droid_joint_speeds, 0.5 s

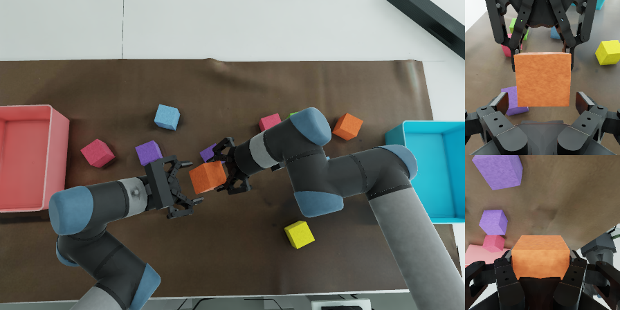R joints -167 -73 85 -96 -45 81, 502 26 221, -24 66 -71, -94 -34 0, 57. L joints -218 -80 123 -172 -113 25, 485 80 223, 23 -67 -71, -95 -32 0, 85. Camera 433 4 872, 18 -3 -98, -1 -100 3

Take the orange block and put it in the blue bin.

[-0.07, -0.03, -0.09, 0.18, -0.01, -0.09, 0.80, 0.05, -0.14, 0.02, 0.14, -0.03, 0.04, 0.00]
